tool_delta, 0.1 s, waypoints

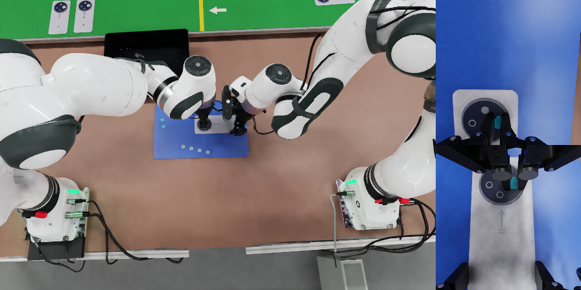R 55 1021 416, -33 94 -2, -4 0 100, 73. L -50 1010 428, 0 100 0, -4 0 100, 11. Camera 1029, 0 95 31, 100 0 0

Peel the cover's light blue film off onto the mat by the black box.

R500500500500500500487 L501499482501500499493
